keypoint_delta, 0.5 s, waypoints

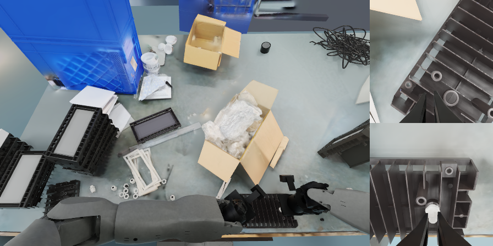R 380 771 97, 1 100 -2, 100 -1 1, 11. L 223 776 117, 43 86 29, 56 0 -83, 9. Base. Head 0 58. Camera 819, 0 85 53, 100 0 0

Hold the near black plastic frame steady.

R499504501507500499495501500 L497501502498502495499502495
